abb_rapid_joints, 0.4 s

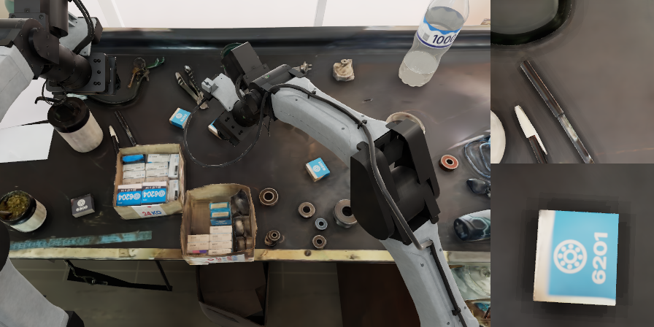R joints 36 141 123 -43 -9 -16, 465 60 54, 30 40 -87, 81 -59 0, 63. L joints 0 105 99 -53 0 0, 461 306 200, 51 0 -86, -1 -100 0, 66. Camera -3 0 708, 49 3 -87, 2 -100 -3
T_ROB_R: MoveAbsJ [36.0,140.9,123.1,-43.1,-8.7,-15.6], vmax, fine, tool0;
T_ROB_R: g_MoveTo 63.2;
T_ROB_L: MoveAbsJ [-0.4,104.5,98.7,-53.2,-0.1,0.1], vmax, fine, tool0;
T_ROB_L: g_MoveTo 66.5;

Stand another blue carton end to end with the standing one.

T_ROB_R: MoveAbsJ [36.4,143.0,125.6,-43.5,-8.2,-14.7], vmax, fine, tool0;
T_ROB_R: g_MoveTo 63.5;
T_ROB_L: MoveAbsJ [-0.3,104.4,98.7,-53.2,-0.1,0.1], vmax, fine, tool0;
T_ROB_L: g_MoveTo 66.6;
